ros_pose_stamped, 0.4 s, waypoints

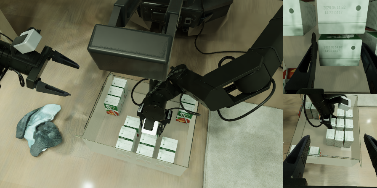R 288 -204 320, -3 91 -41, 100 3 0, 80. L 273 18 77, 32 0 -95, -6 -100 -1, 59. Camera 556 42 768, -50 -11 -86, -21 98 0
right_pose: {position: {x: 0.2877, y: -0.2044, z: 0.3202}, orientation: {x: -0.586, y: -0.600, z: -0.379, w: 0.391}}
right_gripper: {position: 0.0798}
left_pose: {position: {x: 0.2727, y: 0.0181, z: 0.0767}, orientation: {x: -0.986, y: 0.029, z: -0.161, w: 0.003}}
left_gripper: {position: 0.0587}

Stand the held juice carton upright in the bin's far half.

right_pose: {position: {x: 0.2877, y: -0.2043, z: 0.3202}, orientation: {x: -0.586, y: -0.600, z: -0.379, w: 0.391}}
right_gripper: {position: 0.0804}
left_pose: {position: {x: 0.2702, y: 0.0199, z: 0.1522}, orientation: {x: -0.987, y: 0.031, z: -0.160, w: 0.003}}
left_gripper: {position: 0.0576}
